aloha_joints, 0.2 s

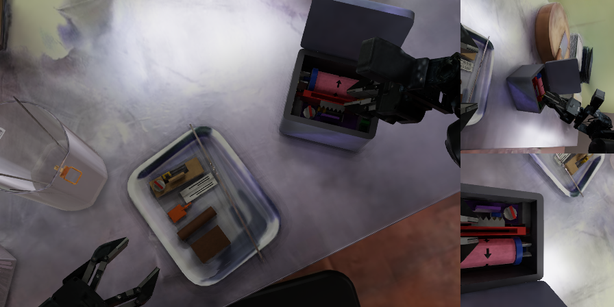R joints -2 -44 16 -120 4 57 58, 406 -243 126, 27 45 -85, 87 -50 1, 16. L joints 55 37 13 -144 17 13 -37, 246 149 211, 49 -79 -37, -85 -53 0, 53. Camera 206 25 1006, 19 -5 -98, -26 -97 0
[0.967, 0.642, 0.229, -2.509, 0.303, 0.232, -0.648, 0.50, -0.038, -0.772, 0.273, -2.100, 0.075, 0.991, 1.013, 0.15]

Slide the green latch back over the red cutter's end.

[0.967, 0.642, 0.229, -2.509, 0.303, 0.232, -0.648, 0.50, 0.063, -0.799, 0.204, -2.176, 0.061, 0.985, 1.005, 0.19]
